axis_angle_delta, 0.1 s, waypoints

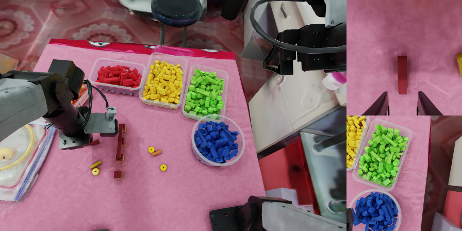R 280 -277 313, 48 -1 -88, -1 -100 0, 98. L 267 187 51, 0 0 -100, -100 -8 0, 27. Camera 66 12 560, 43 -15 -89, -14 -99 9

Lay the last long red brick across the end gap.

right position: 0.0 0.0 0.0; rotation: -0.19 -0.98 0.11 0.1
left position: 0.1 0.1 -1.4; rotation: 0.16 0.98 -0.09 0.3; gripper: 2.7
